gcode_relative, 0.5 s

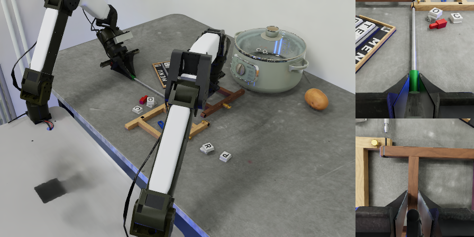R 415 26 33, -2 29 -96, 100 9 0, 14. L 348 316 15, 6 -81 -58, -100 -8 1, 14. Camera -263 -715 736, 49 62 -61, 78 -62 0

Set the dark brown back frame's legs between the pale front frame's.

T1 G91 G1 X-0.9 Y0.0 Z-10.2 A3.1 B0.4 C0.4 S0.0
T2 G91 G1 X0.0 Y0.0 Z0.0 A0.0 B0.0 C0.0 S0.0
